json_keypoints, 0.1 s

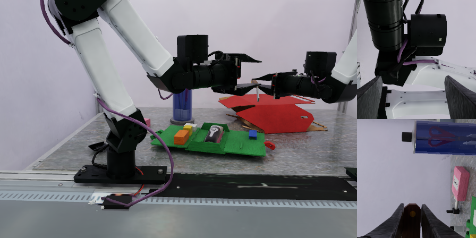R 335 -66 185, 82 57 0, 0 0 -100, 14. L 185 -19 227, 59 -80 1, 1 2 100, 55. Camera -551 157 300, 96 4 -26, 4 -100 0
{"right": {"points": [236.0, -133.9, 185.2, 334.8, -65.7, 202.0, 334.8, -65.9, 167.5]}, "left": {"points": [113.5, 78.0, 225.4, 185.1, -17.6, 264.7, 184.5, -19.4, 189.6]}}

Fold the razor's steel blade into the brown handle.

{"right": {"points": [236.0, -133.9, 185.1, 334.9, -65.7, 194.8, 334.8, -65.8, 174.8]}, "left": {"points": [122.3, 71.4, 220.7, 192.1, -25.6, 259.9, 192.0, -26.8, 184.3]}}
